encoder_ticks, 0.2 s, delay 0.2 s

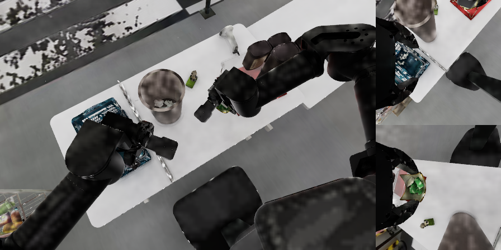R joints 93 -141 -68 -118 5 70 71, 417 -209 173, 6 -26 -96, 97 23 0, 82. L joints -92 54 -97 -120 -5 14 -83, 399 164 276, 0 1 -100, -61 79 1, 96. Camera 208 104 956, 25 -16 -95, -54 -84 0
3103,444,1274,707,2106,2845,2854,82,1003,2667,943,682,1995,2209,1101,96

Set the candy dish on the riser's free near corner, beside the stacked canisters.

3081,512,1266,702,2095,2852,2868,71,1003,2667,943,682,1995,2209,1101,97
